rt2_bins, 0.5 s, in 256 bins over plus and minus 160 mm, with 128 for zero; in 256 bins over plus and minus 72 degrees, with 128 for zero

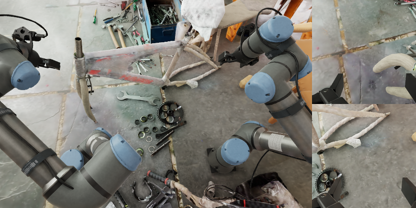R 342 -370 446, 37 0 -93, -16 -99 -7, 87. L 369 438 465, 45 -5 -89, -18 -98 -4, 88. Camera -176 7 1078, 47 -3 -88, -7 -100 0

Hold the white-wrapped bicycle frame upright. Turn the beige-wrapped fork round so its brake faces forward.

0 108 214 157 135 143 105 0 118 112 164 135 133 104 0
